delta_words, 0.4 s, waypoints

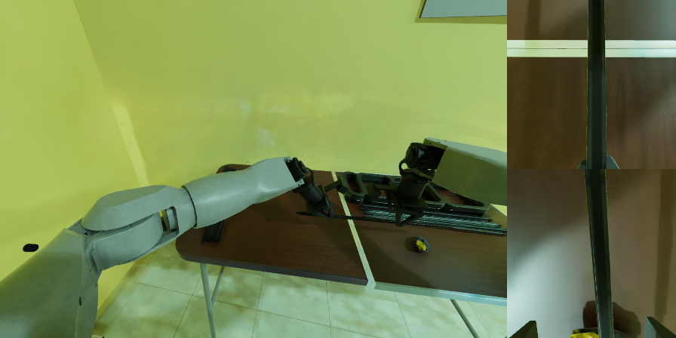R 435 453 462, 0 100 0, 22 0 98, 53. L 246 482 497, 63 77 -9, -14 0 -99, 8. Base. Camera 583, 0 52 86, 100 1 0

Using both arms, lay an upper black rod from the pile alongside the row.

R down 11 near 1 tipaway 0 open 1 L right 17 down 3 near 6 tipnear 1 cw 2 close 8 B500500500
